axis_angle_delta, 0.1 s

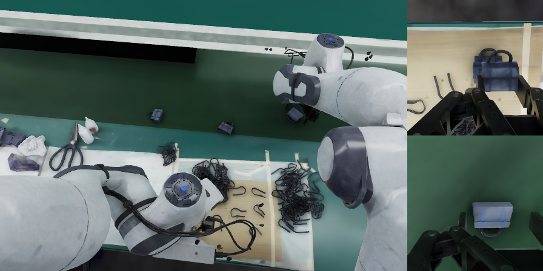R 673 -295 19, -2 0 -100, -68 -73 2, 75. L 244 25 69, 0 1 -100, 1 100 1, 41. Camera 63 -36 966, 46 5 -89, 10 -99 0

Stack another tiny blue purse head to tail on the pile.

right position: 0.9 0.0 -0.7; rotation: -0.11 -0.93 -0.34 1.0
left position: 0.4 -0.6 -1.2; rotation: -0.68 0.37 0.63 0.6; gripper: 0.1
